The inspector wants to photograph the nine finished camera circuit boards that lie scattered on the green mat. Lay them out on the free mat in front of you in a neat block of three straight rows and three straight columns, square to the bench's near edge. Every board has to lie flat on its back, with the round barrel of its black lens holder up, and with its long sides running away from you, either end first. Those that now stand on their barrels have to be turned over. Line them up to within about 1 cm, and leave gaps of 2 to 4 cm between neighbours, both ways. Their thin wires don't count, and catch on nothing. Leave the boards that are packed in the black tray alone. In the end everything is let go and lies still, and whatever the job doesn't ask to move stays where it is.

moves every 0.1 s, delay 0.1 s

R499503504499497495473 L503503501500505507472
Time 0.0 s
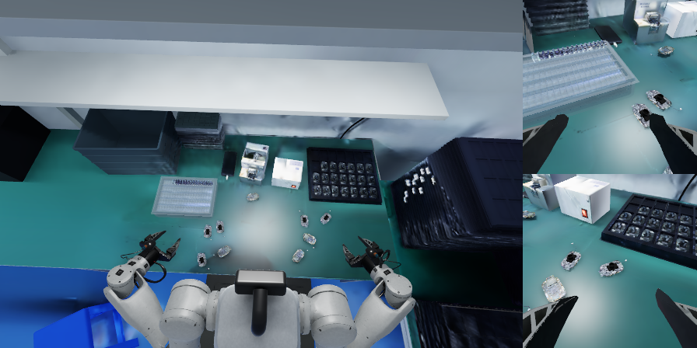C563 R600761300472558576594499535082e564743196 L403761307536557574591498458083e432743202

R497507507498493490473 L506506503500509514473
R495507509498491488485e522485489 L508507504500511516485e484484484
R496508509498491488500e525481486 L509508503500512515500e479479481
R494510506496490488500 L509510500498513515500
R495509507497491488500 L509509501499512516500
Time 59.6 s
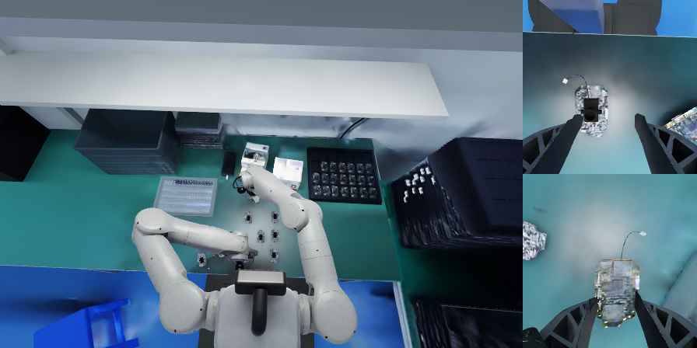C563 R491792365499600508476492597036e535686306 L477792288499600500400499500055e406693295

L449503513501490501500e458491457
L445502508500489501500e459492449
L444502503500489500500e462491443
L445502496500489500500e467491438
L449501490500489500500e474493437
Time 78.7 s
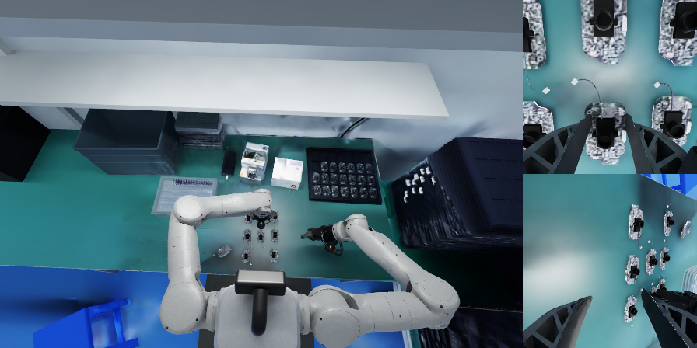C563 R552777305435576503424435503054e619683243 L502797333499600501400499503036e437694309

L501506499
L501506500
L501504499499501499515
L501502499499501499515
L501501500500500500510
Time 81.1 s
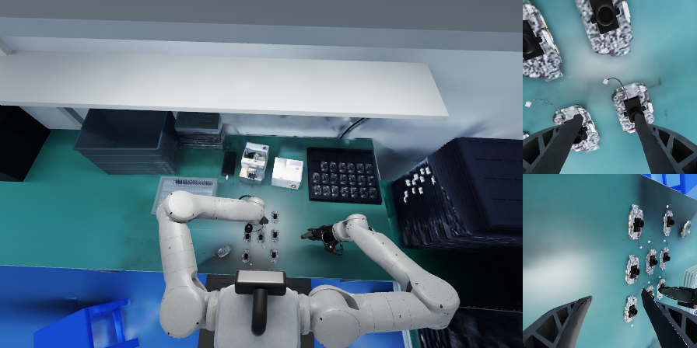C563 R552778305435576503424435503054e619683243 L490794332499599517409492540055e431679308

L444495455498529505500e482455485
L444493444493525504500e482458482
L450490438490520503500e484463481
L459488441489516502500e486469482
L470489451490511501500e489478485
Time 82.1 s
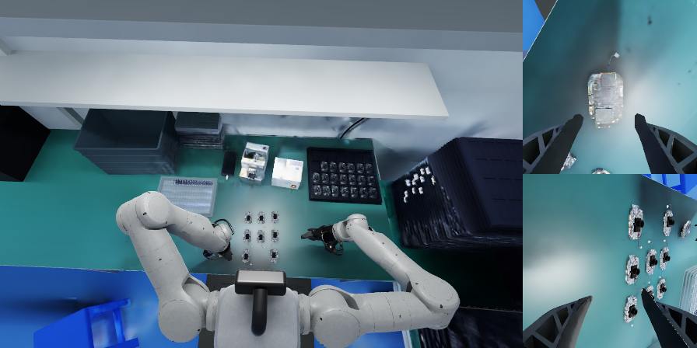C563 R552778305435576503424435503054e619683243 L458790295500600500445499583055e420654298

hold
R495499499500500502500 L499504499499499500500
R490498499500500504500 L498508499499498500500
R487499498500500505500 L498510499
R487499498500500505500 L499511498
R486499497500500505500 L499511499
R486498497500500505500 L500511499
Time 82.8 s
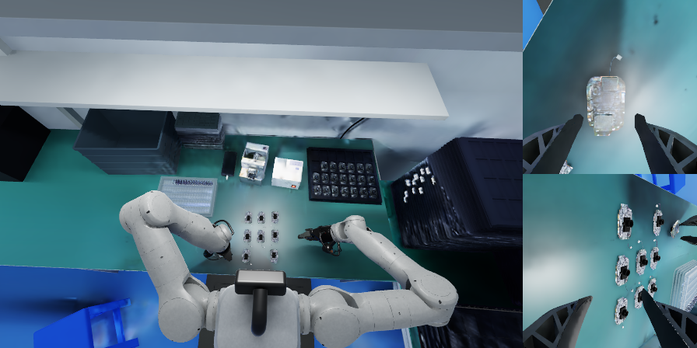C563 R548777305430571504429430503054e619682245 L457793295500600500443500582055e421657299

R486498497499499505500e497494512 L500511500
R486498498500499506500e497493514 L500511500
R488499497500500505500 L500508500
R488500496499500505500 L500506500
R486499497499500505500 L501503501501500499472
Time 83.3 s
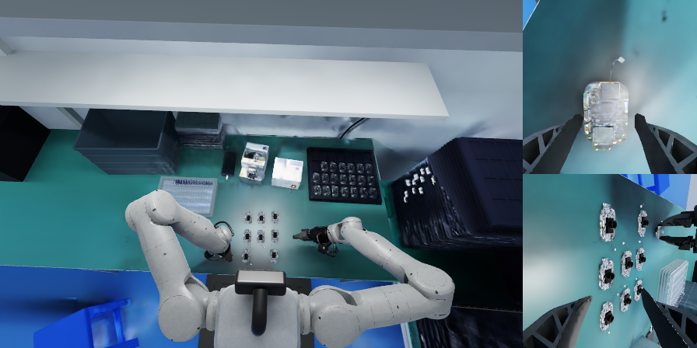C563 R540776304422563504437422503054e618680250 L457798294500600499443500582055e422662301

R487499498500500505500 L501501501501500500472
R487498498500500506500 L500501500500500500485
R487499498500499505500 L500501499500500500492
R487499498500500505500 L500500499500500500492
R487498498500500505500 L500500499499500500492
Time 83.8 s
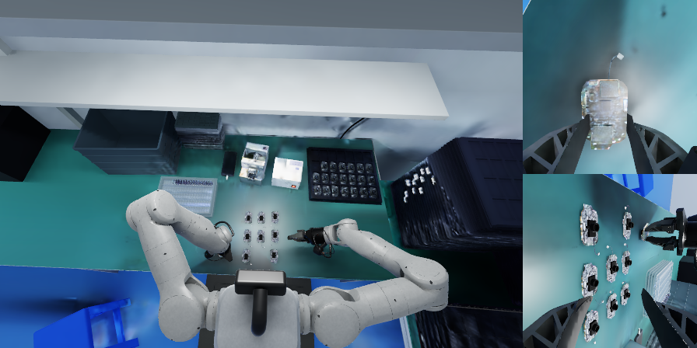C563 R534775304418557504444418502054e617680255 L457799295500600500443500582036e422662302

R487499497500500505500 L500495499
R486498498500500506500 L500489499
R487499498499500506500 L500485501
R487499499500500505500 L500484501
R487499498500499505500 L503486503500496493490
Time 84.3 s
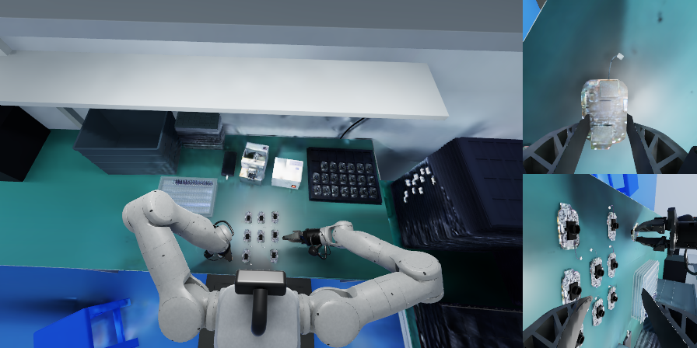C563 R528774303413548504452412502054e615681259 L458794295500600499443500582036e420659299

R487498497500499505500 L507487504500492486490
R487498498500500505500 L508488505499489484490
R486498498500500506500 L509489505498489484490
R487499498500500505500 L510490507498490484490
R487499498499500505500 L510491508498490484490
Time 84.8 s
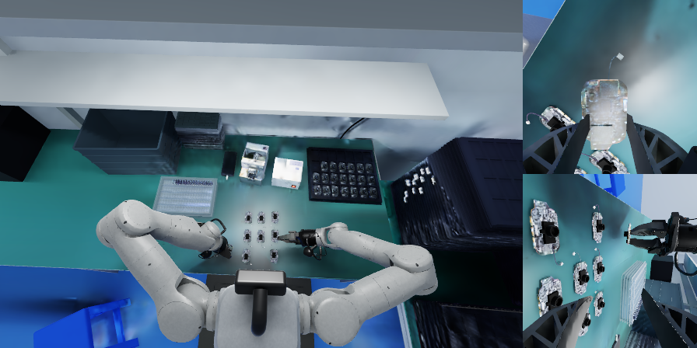C563 R521773303409540504460408501054e614683264 L462789295525597497435519573036e407656290

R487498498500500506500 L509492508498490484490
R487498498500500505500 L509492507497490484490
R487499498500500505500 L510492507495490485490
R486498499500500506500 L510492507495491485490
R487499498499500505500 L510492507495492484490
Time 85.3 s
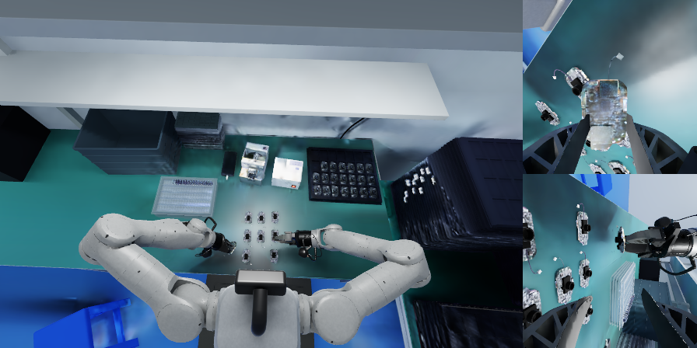C563 R515772302405531505469405501054e611686269 L469784298552585497433544560036e396661281

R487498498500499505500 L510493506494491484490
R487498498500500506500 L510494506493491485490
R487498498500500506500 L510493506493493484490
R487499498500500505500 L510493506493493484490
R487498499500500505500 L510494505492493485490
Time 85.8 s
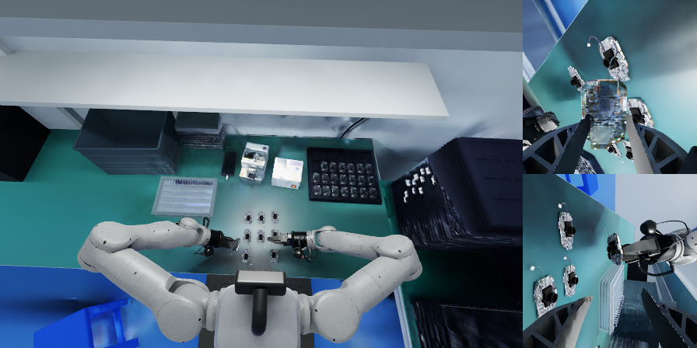C563 R509771301403522504478403501054e608690273 L475779300576565496443569544036e391669278

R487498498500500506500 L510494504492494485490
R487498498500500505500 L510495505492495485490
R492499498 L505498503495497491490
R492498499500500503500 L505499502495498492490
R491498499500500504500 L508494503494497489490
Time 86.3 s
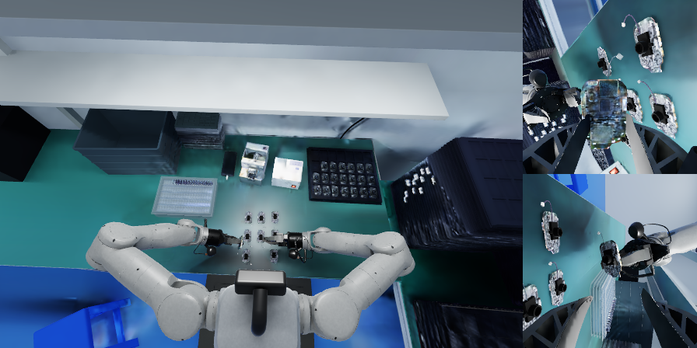C563 R503770301401515505485401501054e606694277 L480775302590543496460587528036e391678281

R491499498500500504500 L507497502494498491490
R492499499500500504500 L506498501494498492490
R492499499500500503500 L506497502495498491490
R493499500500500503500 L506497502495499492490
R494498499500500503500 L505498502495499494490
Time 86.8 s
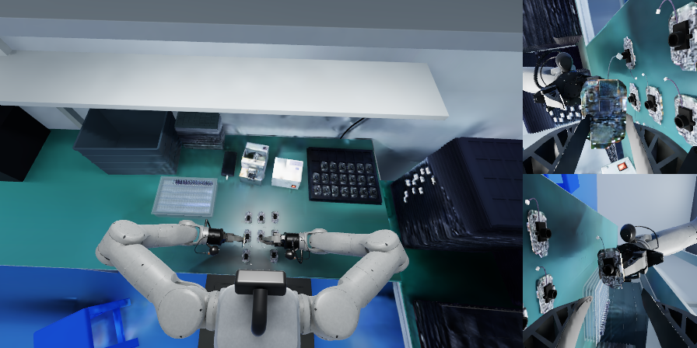C563 R499770301401509504491400500054e603697279 L484773303596527496474595517036e393684284

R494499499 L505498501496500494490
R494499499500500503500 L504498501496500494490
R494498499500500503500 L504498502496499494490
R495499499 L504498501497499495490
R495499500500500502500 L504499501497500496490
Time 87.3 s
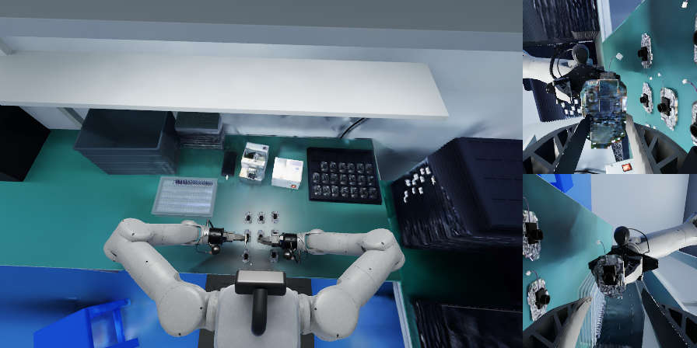C563 R497770301400506505494400500054e602699280 L486772304599517496484598510036e396688287

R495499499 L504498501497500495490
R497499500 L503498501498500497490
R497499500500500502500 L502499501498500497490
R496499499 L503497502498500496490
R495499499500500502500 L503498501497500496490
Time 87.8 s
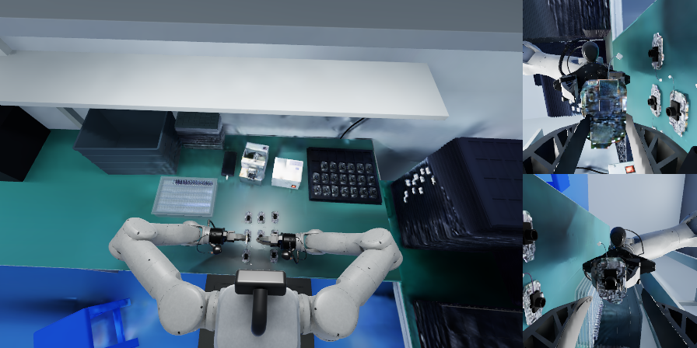C563 R496770300400504504496400500054e601701281 L487771305599510496490599507036e397691288

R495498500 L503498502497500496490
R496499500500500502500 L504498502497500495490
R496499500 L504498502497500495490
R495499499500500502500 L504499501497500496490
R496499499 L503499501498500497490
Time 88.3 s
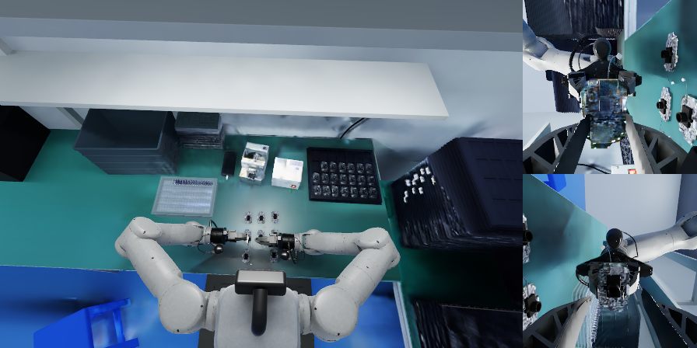C563 R493769300400501504499400500054e600702282 L489769305600501496499600500036e399695290

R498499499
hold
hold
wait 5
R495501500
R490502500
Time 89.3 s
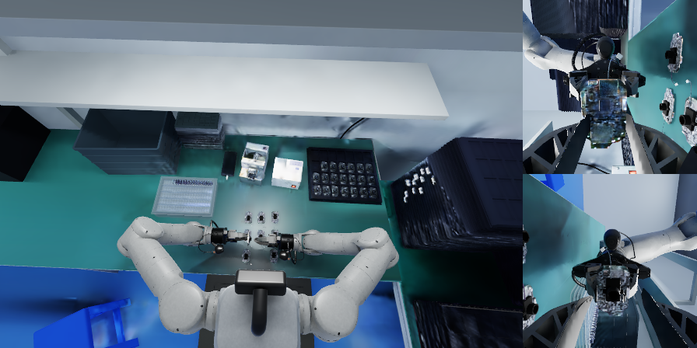C563 R492769300400500504500400500054e599703282 L489769305600500496500600500036e400696290

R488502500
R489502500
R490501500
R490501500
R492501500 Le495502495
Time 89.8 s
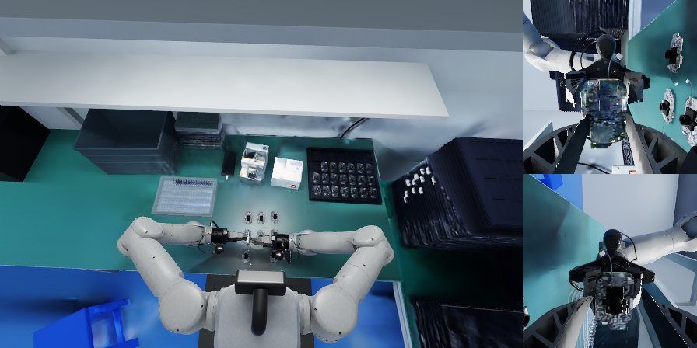C563 R487769300400500504500400500054e596705284 L489769305600500496500600500036e400696290

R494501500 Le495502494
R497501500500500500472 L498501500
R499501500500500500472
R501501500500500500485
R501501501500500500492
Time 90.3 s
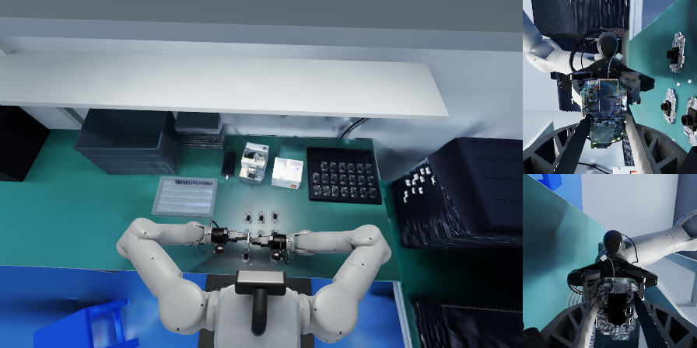C563 R485769300400500504500400500036e595705285 L489769305600499496501600500036e399697289

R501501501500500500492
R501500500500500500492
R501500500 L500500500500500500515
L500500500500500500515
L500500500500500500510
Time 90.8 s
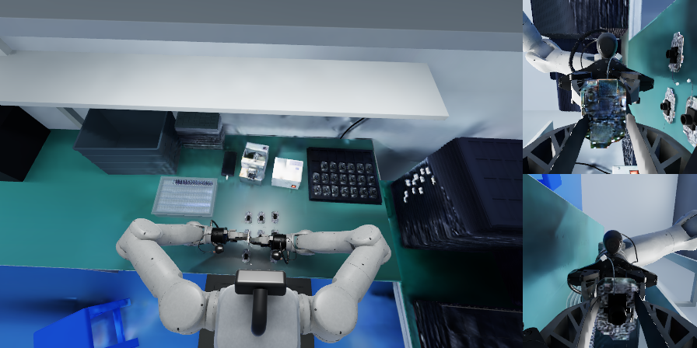C563 R485769300400500504500400500036e595705285 L489769305600500496500600500044e399697289

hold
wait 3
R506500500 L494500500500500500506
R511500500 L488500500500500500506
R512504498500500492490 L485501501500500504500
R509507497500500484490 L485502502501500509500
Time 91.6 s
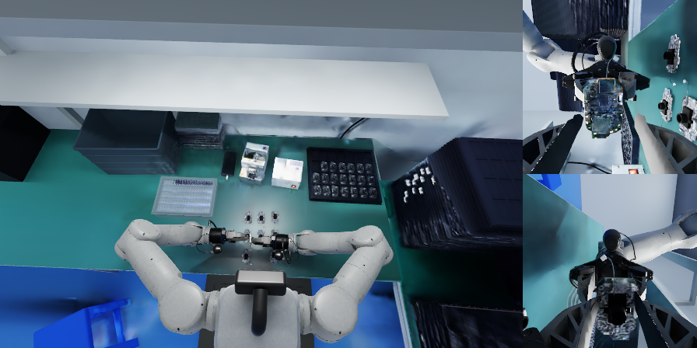C563 R488770300400502505498400500036e597704284 L486770305600501496499600499055e398696288

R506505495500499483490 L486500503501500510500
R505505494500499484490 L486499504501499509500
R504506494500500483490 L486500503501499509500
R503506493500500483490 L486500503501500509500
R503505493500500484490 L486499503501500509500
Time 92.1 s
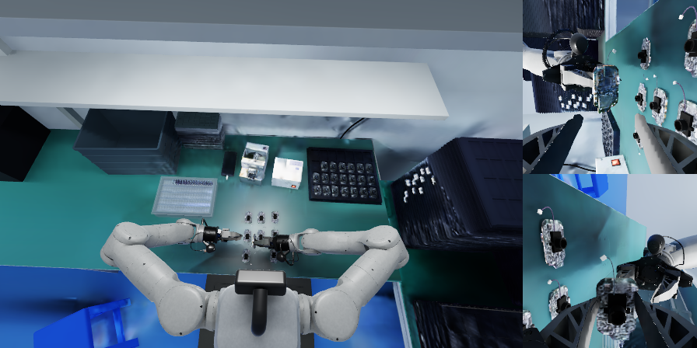C563 R492776297407537504463407501036e602691281 L478772306598521496479598500055e392687282

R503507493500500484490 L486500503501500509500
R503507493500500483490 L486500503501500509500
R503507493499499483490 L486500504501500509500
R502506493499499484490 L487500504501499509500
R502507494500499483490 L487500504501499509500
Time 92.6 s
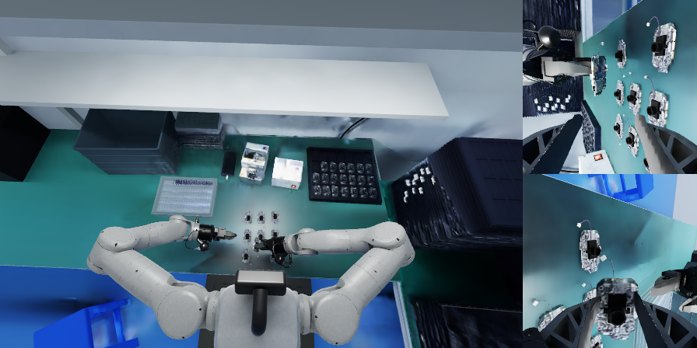C563 R494781294422562503438422503036e602684283 L471773307593536496464593501055e389681277

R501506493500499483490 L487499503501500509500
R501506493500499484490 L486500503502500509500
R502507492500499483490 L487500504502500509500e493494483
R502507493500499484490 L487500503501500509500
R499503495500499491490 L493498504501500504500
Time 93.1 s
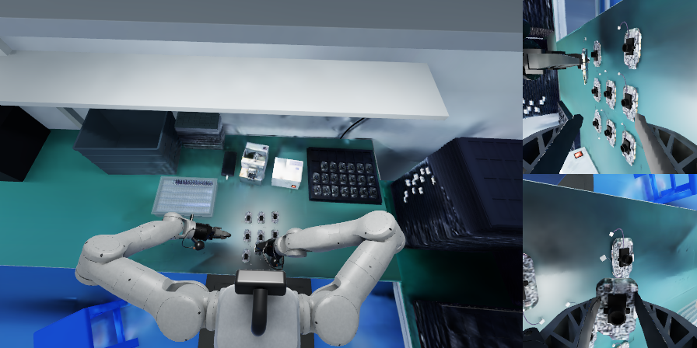C563 R497786291448585502415448504036e592678291 L463775308584554496446584502055e385676270

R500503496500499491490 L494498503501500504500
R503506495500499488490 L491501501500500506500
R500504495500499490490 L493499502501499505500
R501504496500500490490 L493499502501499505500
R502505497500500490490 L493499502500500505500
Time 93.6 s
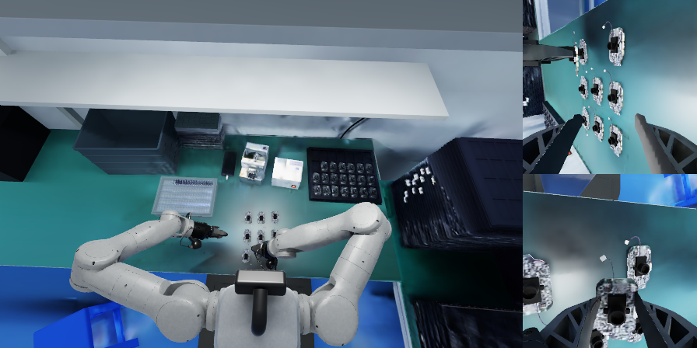C563 R498789289465593501407465504036e583677297 L459776308579562497438579502055e383674266

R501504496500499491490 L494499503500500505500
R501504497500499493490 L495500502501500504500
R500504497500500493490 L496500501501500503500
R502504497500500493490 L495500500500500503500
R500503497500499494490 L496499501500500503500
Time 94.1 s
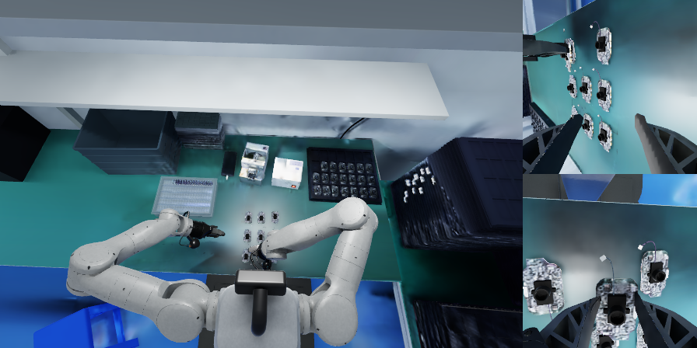C563 R499791288477597501403477504036e575677301 L456776309574567497433574503055e383673264

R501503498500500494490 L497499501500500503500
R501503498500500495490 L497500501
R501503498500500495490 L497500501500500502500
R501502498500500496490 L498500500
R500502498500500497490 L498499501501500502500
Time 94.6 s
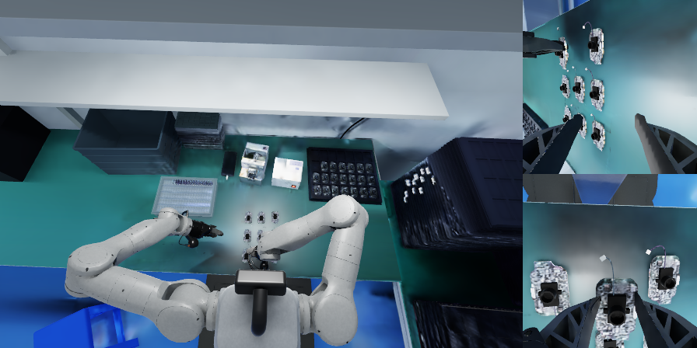C563 R499792287486599501401486504036e568677303 L454776309571571497429571503055e383672263

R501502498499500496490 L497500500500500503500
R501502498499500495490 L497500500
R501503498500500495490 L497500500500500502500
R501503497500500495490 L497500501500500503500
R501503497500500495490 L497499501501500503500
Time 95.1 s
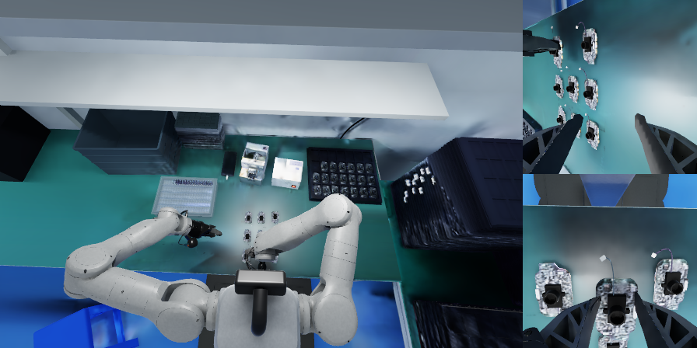C563 R500793286494600500400494504036e564678305 L452777309567574497426567503055e383671262

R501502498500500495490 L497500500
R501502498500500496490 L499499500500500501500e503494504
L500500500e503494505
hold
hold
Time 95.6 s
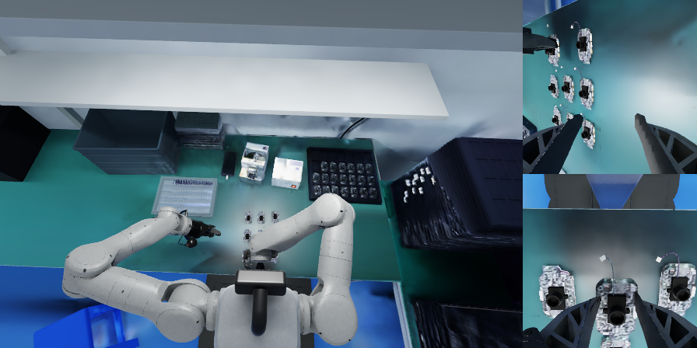C563 R500794285500600500400500504036e559678306 L451777309565576497424565503055e383670263

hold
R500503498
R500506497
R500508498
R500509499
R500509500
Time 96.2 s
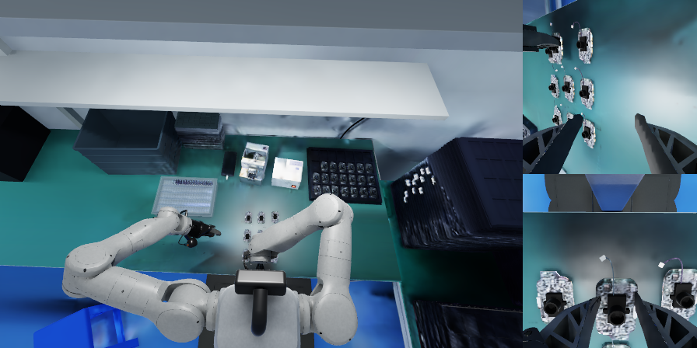C563 R500797284500600500400500504036e558680306 L451777310565576497424565503055e383669263

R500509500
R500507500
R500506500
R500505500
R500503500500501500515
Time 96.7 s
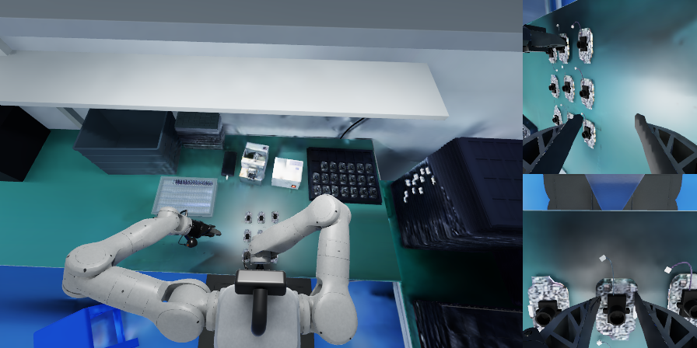C563 R500800284500600500400500504036e557682306 L451777309565576497424565503055e383669263

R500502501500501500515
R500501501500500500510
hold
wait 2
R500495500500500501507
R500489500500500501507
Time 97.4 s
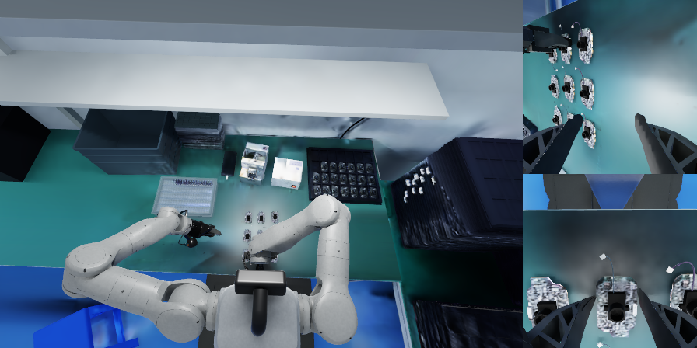C563 R501800284500600500400500505050e557683306 L451777309565576497424565503055e383669263

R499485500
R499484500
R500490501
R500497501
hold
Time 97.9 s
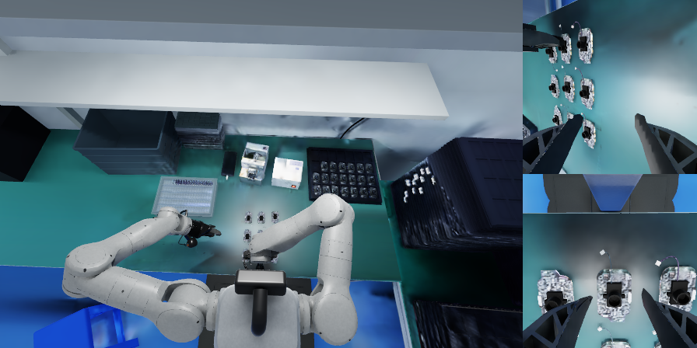C563 R500795285499600500400499505054e560679306 L451777309565576497424565503055e383669263

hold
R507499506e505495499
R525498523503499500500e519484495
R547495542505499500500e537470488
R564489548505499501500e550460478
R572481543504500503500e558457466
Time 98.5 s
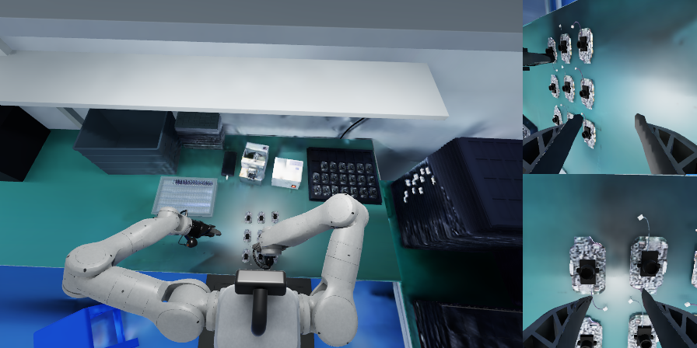C563 R513793295498600503400498502054e570671301 L451777309565576497424565503055e383669263

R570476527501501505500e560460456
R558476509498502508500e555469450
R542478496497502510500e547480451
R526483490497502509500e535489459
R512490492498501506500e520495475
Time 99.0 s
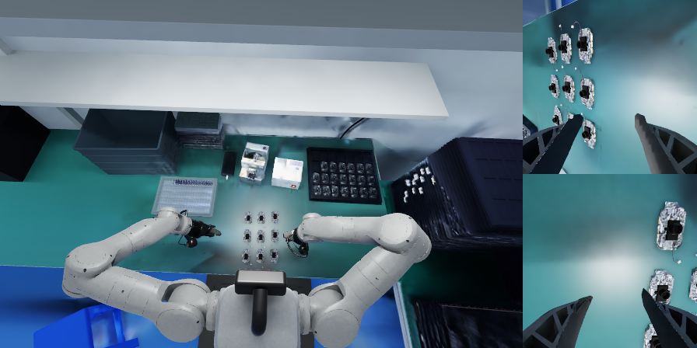C563 R541783302485599502401485503054e596656280 L451777309565576497424565503055e383669263

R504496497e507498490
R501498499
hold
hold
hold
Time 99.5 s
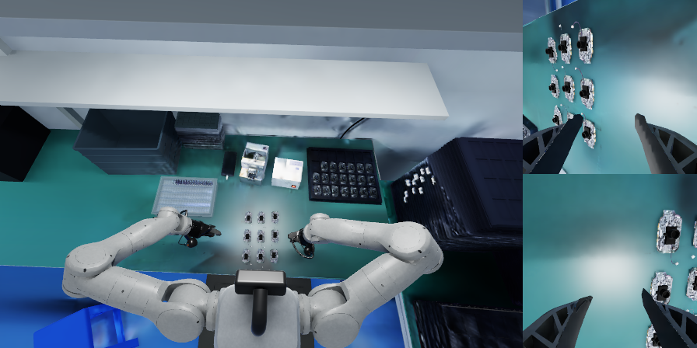C563 R543781301481598501402481504054e600655275 L451777309565576497424565503055e383669263

hold
hold
hold
hold
hold
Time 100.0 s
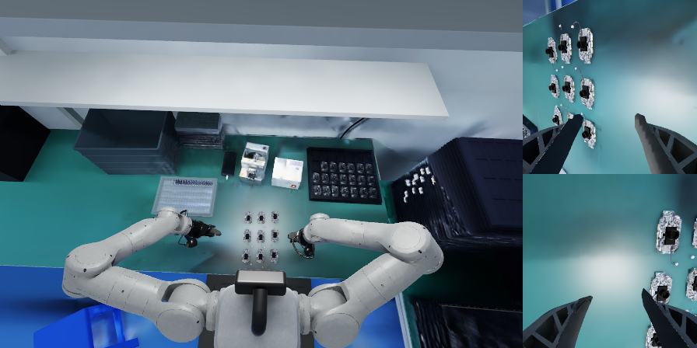C563 R543781301481598501402481504054e600655275 L451777309565576497424565503055e383669263

hold
hold
hold
hold
hold
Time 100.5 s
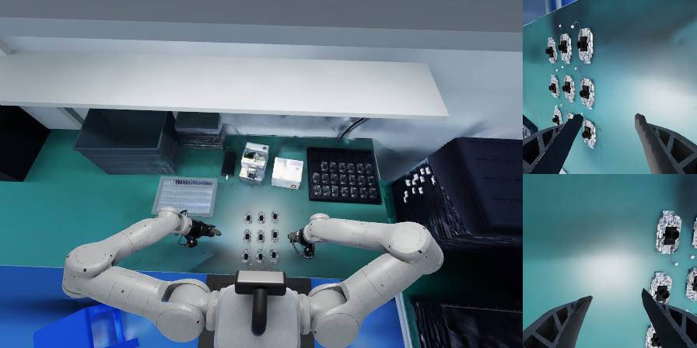C563 R543781301481598501402481504054e600655275 L451777309565576497424565503055e383669263

done
